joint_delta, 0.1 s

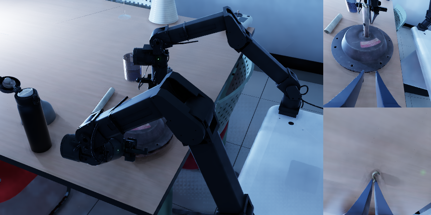R joints 20 139 121 -70 0 93, 444 -137 13, -2 -1 -100, -95 -31 2, 3. L joints 5 113 77 -55 54 85, 366 203 84, 6 -81 -58, -98 -16 12, 26. Camera -35 769 734, 37 -71 -60, -89 -46 0

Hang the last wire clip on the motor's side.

R500488517473496490497 L370405492555376242501
